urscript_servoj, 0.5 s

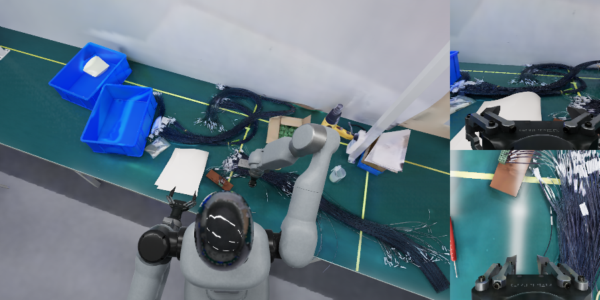R joints 52 79 -126 109 102 -27 -5, 372 -127 66, 2 3 -100, 97 -26 1, 30. L joints 135 -78 -37 -135 -11 -7 3, 306 208 168, 95 -18 -24, -18 -98 1, 102. Camera -119 -12 1398, 46 2 -89, 3 -100 -1
servoj([0.9063, 1.3846, -2.2001, 1.9081, 1.7732, -0.4719, -0.0867]) # right
rq_move(180) # right
servoj([2.3572, -1.3601, -0.6400, -2.3596, -0.1897, -0.1145, 0.0585]) # left
rq_move(0) # left

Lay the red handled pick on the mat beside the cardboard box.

servoj([0.9398, 1.4491, -2.1010, 2.2609, 1.8986, -0.4729, 0.2278]) # right
rq_move(178) # right
